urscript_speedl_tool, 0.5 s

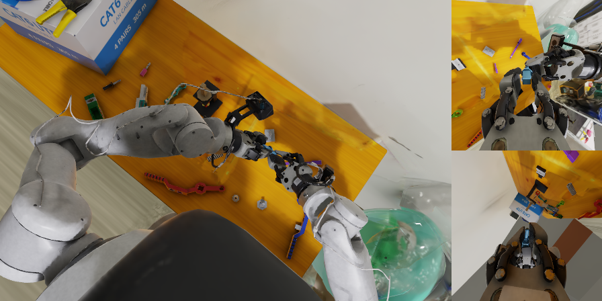R 136 803 196, -43 50 76, -51 56 -65, 8. L 99 770 200, 73 69 1, 46 -47 -75, 19. Camera 1039, 0 97 25, 100 0 0

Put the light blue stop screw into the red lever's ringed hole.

speedl(in_tool([0.000, 0.000, -0.002, 0.01, -0.01, 0.01]), a=5) # right
rq_move(206) # right
speedl(in_tool([0.012, -0.043, 0.009, 0.20, -0.12, -0.01]), a=5) # left
rq_move(254) # left
